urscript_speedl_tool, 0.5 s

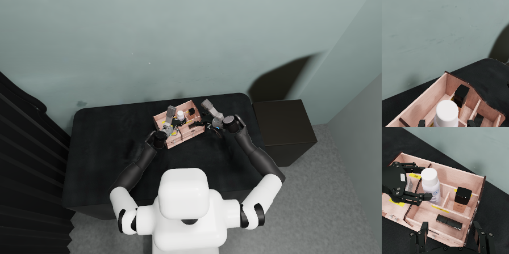R 47 1172 687, -60 61 51, 65 0 76, 71. L -75 1204 715, 38 44 81, 90 0 -43, 71. Camera 1369, 0 88 47, 100 0 0

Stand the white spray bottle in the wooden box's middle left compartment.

speedl(in_tool([0.000, 0.000, 0.000, 0.00, 0.00, 0.00]), a=5) # right
rq_move(0) # right
speedl(in_tool([0.029, 0.001, -0.075, 0.00, 0.00, 0.00]), a=5) # left
rq_move(0) # left
